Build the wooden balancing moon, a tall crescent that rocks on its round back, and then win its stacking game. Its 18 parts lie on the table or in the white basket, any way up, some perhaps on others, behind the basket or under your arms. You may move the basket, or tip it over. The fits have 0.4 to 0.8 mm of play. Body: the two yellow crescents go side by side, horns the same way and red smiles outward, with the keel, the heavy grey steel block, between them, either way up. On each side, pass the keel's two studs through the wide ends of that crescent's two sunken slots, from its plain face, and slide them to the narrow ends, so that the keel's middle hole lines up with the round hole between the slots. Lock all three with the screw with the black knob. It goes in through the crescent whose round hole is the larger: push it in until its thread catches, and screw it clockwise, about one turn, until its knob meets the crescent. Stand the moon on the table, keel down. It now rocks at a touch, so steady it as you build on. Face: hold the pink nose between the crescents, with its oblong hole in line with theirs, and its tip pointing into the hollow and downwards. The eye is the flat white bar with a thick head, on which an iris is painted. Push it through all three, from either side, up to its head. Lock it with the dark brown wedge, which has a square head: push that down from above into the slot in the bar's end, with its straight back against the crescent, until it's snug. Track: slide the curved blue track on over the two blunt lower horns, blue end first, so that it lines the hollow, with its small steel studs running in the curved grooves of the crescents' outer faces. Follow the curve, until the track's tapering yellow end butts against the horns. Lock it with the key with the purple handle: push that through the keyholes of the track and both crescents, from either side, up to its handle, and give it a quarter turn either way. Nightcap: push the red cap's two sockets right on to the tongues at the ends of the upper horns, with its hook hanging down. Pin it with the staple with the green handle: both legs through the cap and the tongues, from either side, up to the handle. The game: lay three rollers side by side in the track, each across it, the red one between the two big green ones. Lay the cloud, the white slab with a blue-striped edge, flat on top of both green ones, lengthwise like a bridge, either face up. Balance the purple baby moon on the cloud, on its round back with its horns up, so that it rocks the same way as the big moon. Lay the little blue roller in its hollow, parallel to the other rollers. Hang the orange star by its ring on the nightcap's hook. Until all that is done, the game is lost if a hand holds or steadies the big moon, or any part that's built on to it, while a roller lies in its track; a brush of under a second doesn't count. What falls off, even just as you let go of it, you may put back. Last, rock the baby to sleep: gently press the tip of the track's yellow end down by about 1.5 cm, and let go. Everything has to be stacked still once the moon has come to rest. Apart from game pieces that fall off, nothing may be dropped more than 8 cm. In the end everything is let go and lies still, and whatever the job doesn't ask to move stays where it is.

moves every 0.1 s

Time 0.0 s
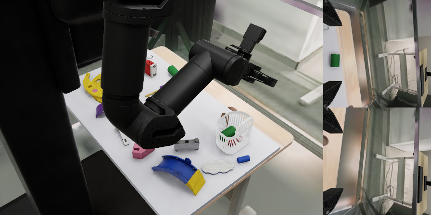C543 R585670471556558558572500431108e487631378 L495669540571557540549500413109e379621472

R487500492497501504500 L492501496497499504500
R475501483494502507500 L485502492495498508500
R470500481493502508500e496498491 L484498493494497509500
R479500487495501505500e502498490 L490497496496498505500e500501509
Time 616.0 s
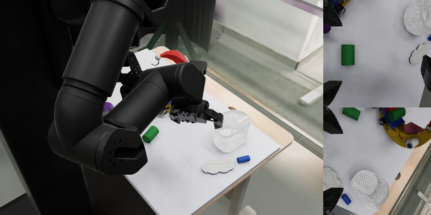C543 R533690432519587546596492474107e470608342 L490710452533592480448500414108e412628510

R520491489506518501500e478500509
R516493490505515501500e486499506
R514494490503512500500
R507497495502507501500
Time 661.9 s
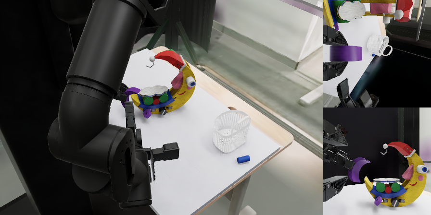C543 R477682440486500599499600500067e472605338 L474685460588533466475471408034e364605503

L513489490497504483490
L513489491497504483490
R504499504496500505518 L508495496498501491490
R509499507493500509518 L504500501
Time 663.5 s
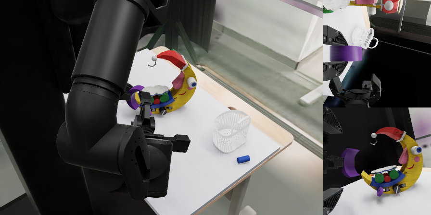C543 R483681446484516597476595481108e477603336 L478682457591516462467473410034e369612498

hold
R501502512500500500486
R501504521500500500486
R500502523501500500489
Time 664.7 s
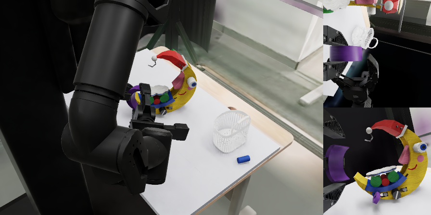C543 R483683459484517597475595480094e475610342 L478682457591516462467473410034e369612498

R498501507
R498501504
R499500502
hold
hold
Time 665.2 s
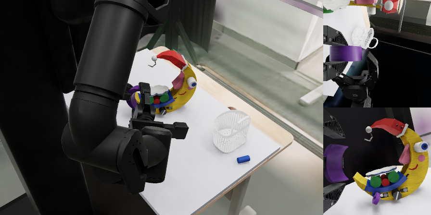C543 R483684460484517597475595480094e475611343 L478682457591516462467473410034e369612498

R499500501501500500460
R499500501501500500460
R499501501500500500460
R499500500500500500460
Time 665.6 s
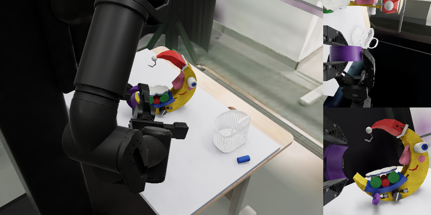C543 R483684460484516597475595480076e475611343 L478682457591516462467472410034e369612498

R499500500500500500460
R499500500500500500460
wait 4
L500500500500500500519
L500500500500500500519
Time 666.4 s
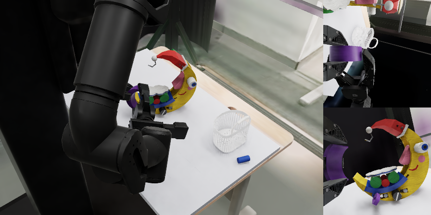C543 R483684460484516597475595480076e475611343 L478682457591516462467472410035e369612498

L500500500500500500516
L499501500500500500507
hold
hold
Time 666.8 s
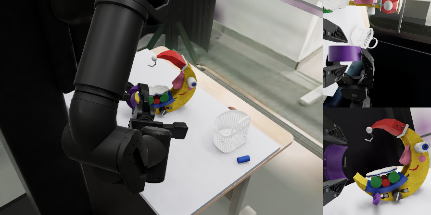C543 R483684460484516597475595480076e475611343 L478682457591515462467473410051e369612498

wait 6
L490498504
L480496508
L474498510
L477499509
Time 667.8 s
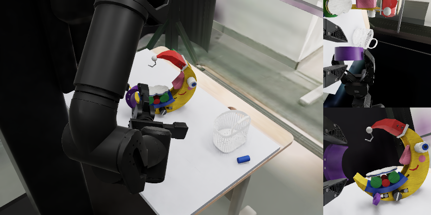C543 R483684460484516597475595480076e475611343 L472680460591515462467473410051e367609500

L481499507
L485499506
L488500505
L490500504
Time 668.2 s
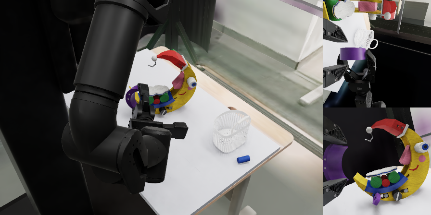C543 R483684460484516597475595480076e475611343 L466679462591515462467473410051e365607501

L491500503
L491500503
L491500504
L491500504
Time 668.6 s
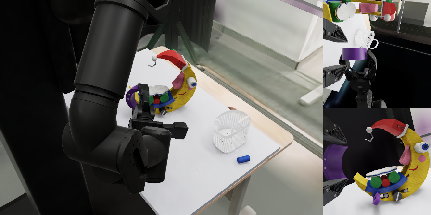C543 R483684460484516597475595480076e475611343 L463679463591515462467473410051e364605502

L494501502
L496501501
L498501501
L498501501
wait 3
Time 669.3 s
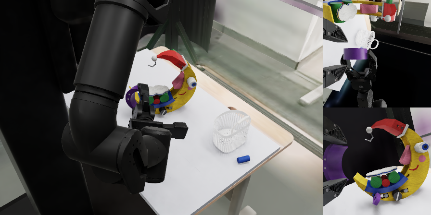C543 R483684460484516597475595480076e475611343 L462679464591515462467473410051e364605503

R502501504500498494490 L499506514500505502513
R503501507500496489490 L500512527500509505513
R504499509501495488490 L503512533501509505510
R503499508502495488490 L503510530500509504515
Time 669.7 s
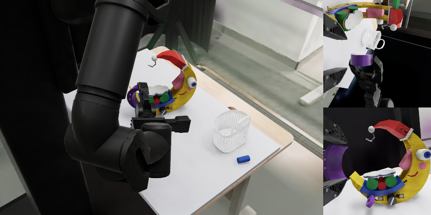C543 R483684462481518597487597479076e476612344 L461683472586520453460470414063e366603510

R503500509502495487490 L502512531500509504513
R502500509501495488490 L502513532501508504509
R503499509501495489490 L503512532501509505516
R503500508501494488490 L503513534501510505514
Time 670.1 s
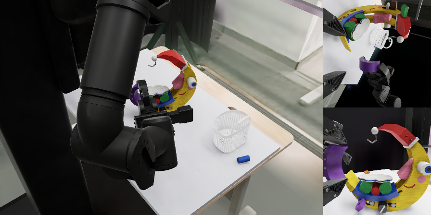C543 R485685466477520595508598481076e479613345 L461689485576526440450465421081e371603519

R503500508501495488490 L503512534501508504510
R503499508502495488490 L504513534501508505516
R503499509502494487490 L503513535500509505513
R504499508501495488490 L505511534500508504510
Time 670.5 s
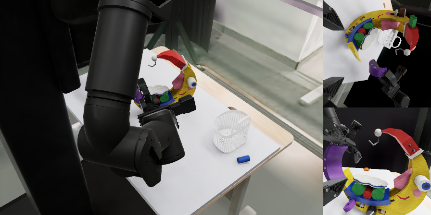C543 R486685469474523594527595484076e481614346 L461694498565531430442460429098e378606523

R503499509501495488490 L506513533501508504511
R502500508501494487490 L506513535500508504508
R503499508502495488490 L505512533500508504506
R503500508502495488490 L505513533501508505500
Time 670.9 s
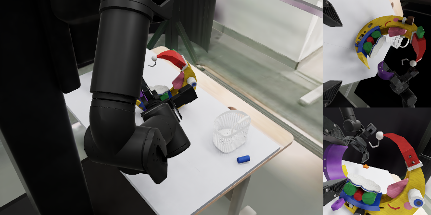C543 R487686472472527592544589488076e484616347 L460699511553534422436455437107e389611526

R502500509501495488490 L505514534501509505500
R503499509501495489490 L506512533501508504500
R504499510502494486490 L507506520501503502500
R505500511502493483490 L506502508
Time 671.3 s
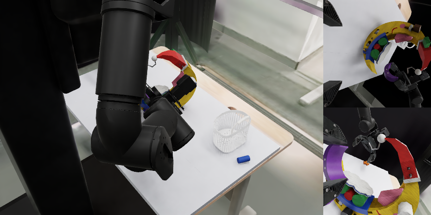C543 R489686475471530591558581492076e486617348 L462703520545537418433453442108e402616528

R505499512502492482490
R505499512502492482490 L501500498
R505499513502492482490 L501500498
R504500513502492482490
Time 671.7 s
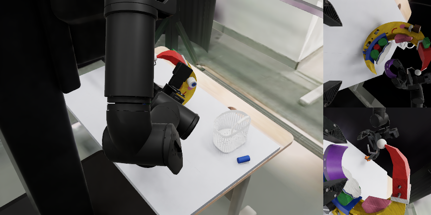C543 R491687479469537588578563501076e491618350 L462703520545537419433453442108e402616528

R504499513502493482490
R504499512502493482490
R504499512502492482490
R505500513502492482490
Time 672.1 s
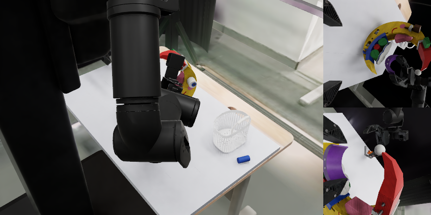C543 R493688484471544585592537512076e495620353 L462703520545537418433453442108e402616528

R504499512502493484490
R503499510502494487490
R502499508502495488490
R503499507501495489490
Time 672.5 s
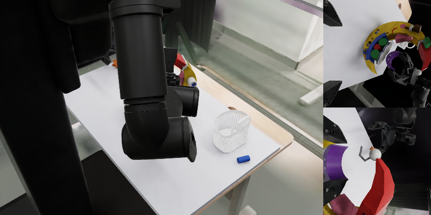C543 R494688488473547584596519520076e499621356 L462703520544537418433453442108e402616528

R502500507501495490490
R503499508501495489490
R501500505501496492490
R501499502501498496490
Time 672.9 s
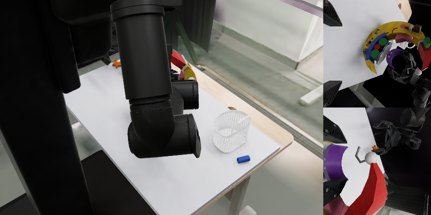C543 R495688490474549583596507526076e501622357 L462703520544537418433453442108e402616528

hold
hold
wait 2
R500503501
R500506501
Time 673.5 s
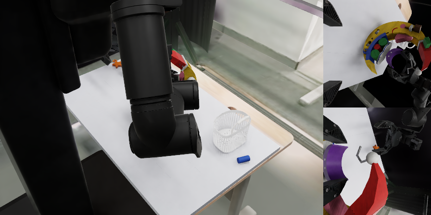C543 R496689490474550583596506526076e502622358 L462703520544537418433453442108e402616528

R500507501
R499504501
R499504501500500501490
R499504502
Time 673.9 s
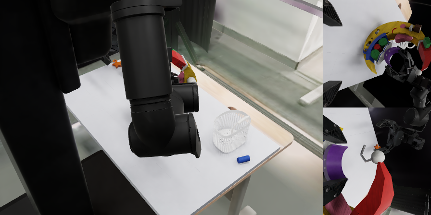C543 R496691490474550583596506526076e502622358 L462703520544537418433453442108e402616528

R499502501
hold
hold
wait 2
R499500501500500500519
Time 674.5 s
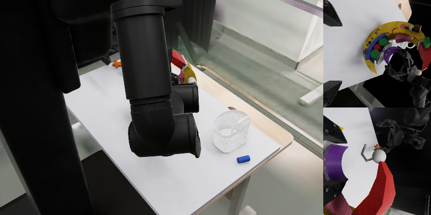C543 R496692491474550583596506526076e501623359 L462703520544537418433453442108e402616528

R499500501500500500519
R499500500500500500517
R500500500500500500508
hold
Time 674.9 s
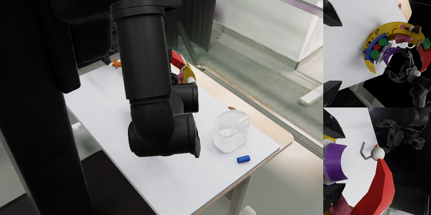C543 R495692491474549583596507526094e501623359 L462703520544537418433453442108e402616528

hold
hold
hold
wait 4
R503495491
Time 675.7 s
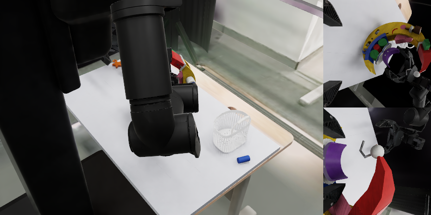C543 R495691490474549583596507526094e502622358 L462703520544537418433453442108e402616528

R506489481
R509489477
R507490480
R506492483
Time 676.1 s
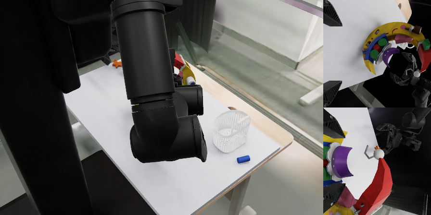C543 R498687483474549583596507526094e503618351 L462703520544537418433453442108e402616528

R505493486
R505495489
R504496492
R504496493
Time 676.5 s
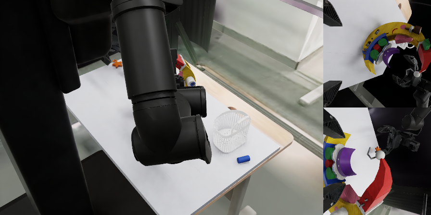C543 R499685479474549583596507526094e504615348 L462703520544537418433453442108e402616528

R503496493
R504496493
R504497493
R503498495
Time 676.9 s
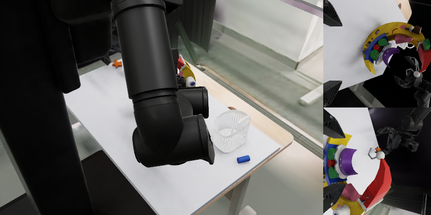C543 R499683477474549583596507526094e505613346 L462703520544537418433453442108e402616528

R502499498
hold
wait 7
R512503491496500499500
R524506482491500497500
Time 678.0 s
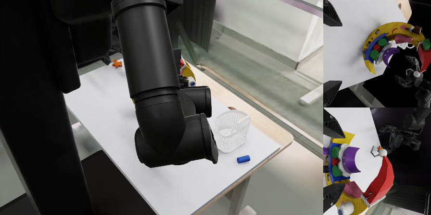C543 R503684474475553581596507526094e507611345 L462703520544537418433453442108e402616528

R531506479490499496500
R518501488495499497500
R519500488495499497500
R523502482491499497500
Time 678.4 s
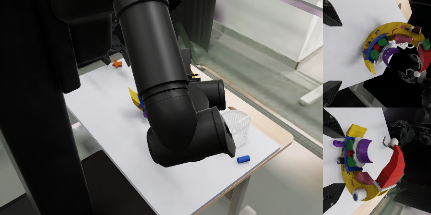C543 R510685468476561575596506526094e512607343 L462703520544537418433453442108e402616528

R532502479490499495500
R519498490495499497500
R519499489494500497506
R524500483492499497506
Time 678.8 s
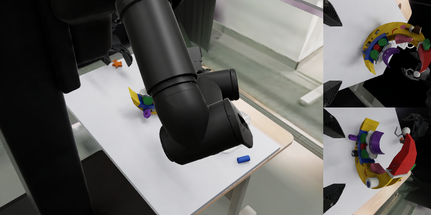C543 R520686461478571567596505526095e517603341 L462703520544537418433453442108e402616528

R532499480491499496505
R520499488494500497500
R519498489494499497500
R524499483492499497500
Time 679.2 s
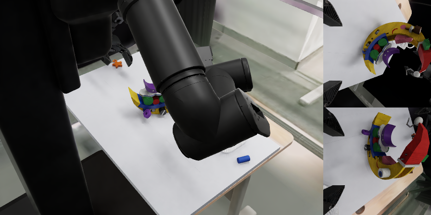C543 R530686453481580557596504527100e523598341 L462703520544537418433453442108e402616528

R533499480491499495500
R520499489494499497500
R520499489494500498507
R525499483492499497507
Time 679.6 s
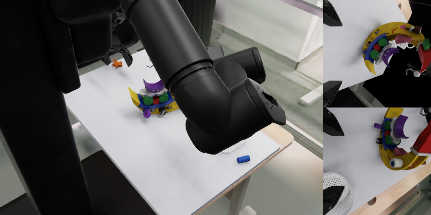C543 R540686447484586548596503527103e528595342 L462703520544537418433453442108e402616528

R532499479490499496506
R521499488494499497500
R519502489494499497500
R523505482491499497500
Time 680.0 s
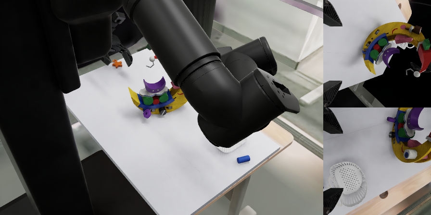C543 R549687440487592537596502528108e533592344 L462703520544537418433453442108e402616528

R529504481491500496500
R528509482492499496500
R526516482491499496500
R521516485492500497500
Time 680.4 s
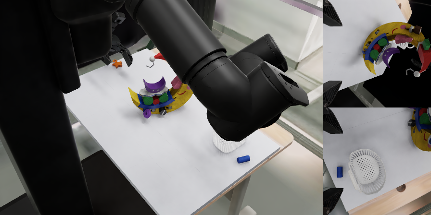C543 R561691432492596525596500529108e536592347 L462703520544537418433453442108e402616528

R516520489495500498500
R516527489495499499500
R513529489495499499500
R507517496
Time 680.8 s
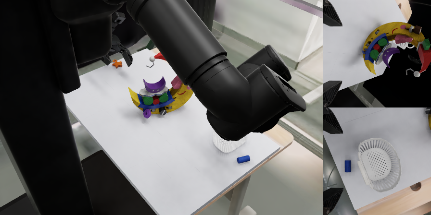C543 R567700427495598519596500529108e537596350 L462703520544537418433453442108e402616528

R504514497498500500500
R505516497497500500500
R504517496
R503513498499499500500
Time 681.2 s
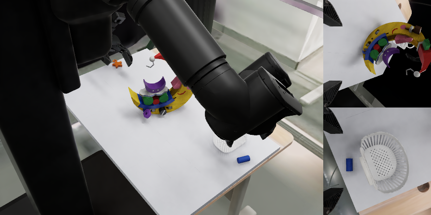C543 R569706426495599516596500529108e536599353 L462703520544537418433453442108e402616528

R503511497498499499500
R501509499
R501508499
R502507499
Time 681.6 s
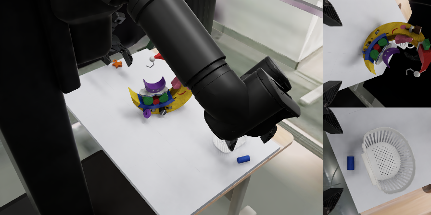C543 R571709425496599514595500530108e536600354 L462703520544537418433453442108e402616528

R501507499499500500500
R501508499
R500505500
R499502500
